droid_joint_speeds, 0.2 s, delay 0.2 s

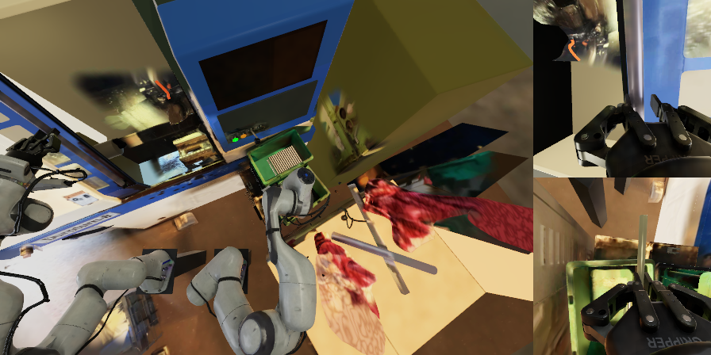R joints -135 53 104 -132 -38 100 48, 333 -468 227, -7 25 -96, 83 55 8, 12. L joints -1 -49 11 -146 6 168 1, 484 313 628, 94 9 -34, -9 100 0, 38. Camera 157 -420 1206, 28 0 -96, 0 -100 0

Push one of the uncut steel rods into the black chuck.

[0.06, 0.01, 0.14, -0.22, 0.09, 0.10, 0.21, 1.00, 0.00, 0.00, 0.00, 0.00, 0.00, 0.00, 0.00, 0.57]
